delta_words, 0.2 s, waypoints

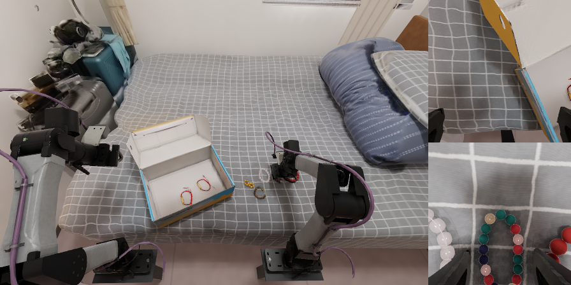R 328 787 443, 1 95 30, 100 -4 9, 49. L -360 513 347, 1 88 47, 100 0 0, 90. Camera 821, 1 78 63, 100 -1 0

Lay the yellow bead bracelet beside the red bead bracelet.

R up 30 tipaway 1 close 1 L right 0
